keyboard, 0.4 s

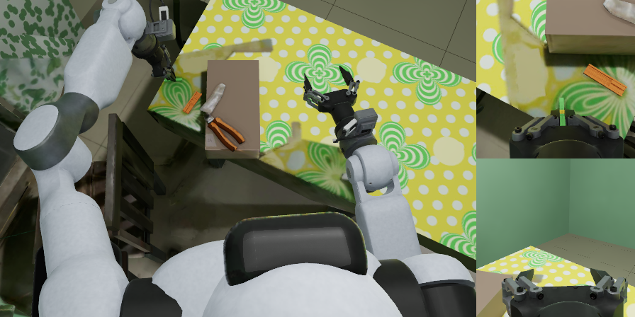R 207 897 532, -23 26 94, 97 0 23, 90. L -183 1049 597, 24 97 3, 6 2 -100, 8. Camera 1736, 0 95 32, 100 0 0

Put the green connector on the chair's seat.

L> a1 r48 w1 x8
